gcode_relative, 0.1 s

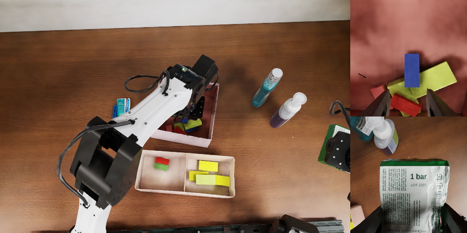R 184 -332 275, 42 -19 -89, -42 -91 0, 49. L 365 -15 74, 14 0 -99, -19 -98 -2, 34. Camera 65 22 794, 37 -1 -93, -4 -100 -1

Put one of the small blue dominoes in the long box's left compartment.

T1 G91 G1 X0.0 Y0.0 Z0.0 A0.0 B0.0 C0.0 S35.9
T2 G91 G1 X-1.0 Y0.5 Z0.0 A0.2 B0.1 C0.0 S33.2
